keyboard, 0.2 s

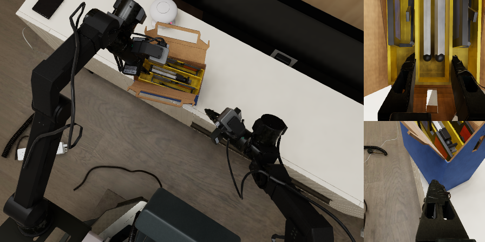R 71 727 159, -68 33 66, 70 -1 72, 0. L -96 738 295, 39 92 -4, -26 6 -96, 36. Camera 869, 0 98 18, 100 0 0

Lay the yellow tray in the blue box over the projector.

L> f2 z13
